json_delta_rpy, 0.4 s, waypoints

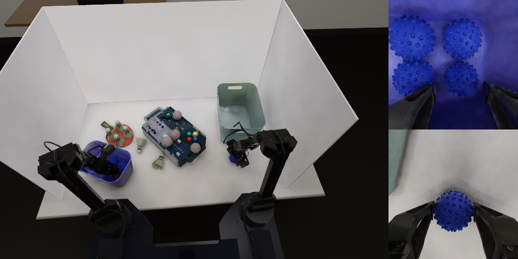R 298 -270 23, 17 1 -99, -90 -40 -16, 54. L 225 358 59, 3 -27 -96, -39 -89 24, 62. Camera -186 -22 1054, 55 -3 -83, -6 -100 0

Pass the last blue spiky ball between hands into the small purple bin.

{"right": {"rotation": {"roll": 0.0, "pitch": -0.2, "yaw": 0.4}, "grip": 0.51}, "left": {"position": {"x": -9.4, "y": 10.5, "z": 50.0}, "rotation": {"roll": -0.4, "pitch": 0.9, "yaw": -0.2}, "grip": 0.89}}
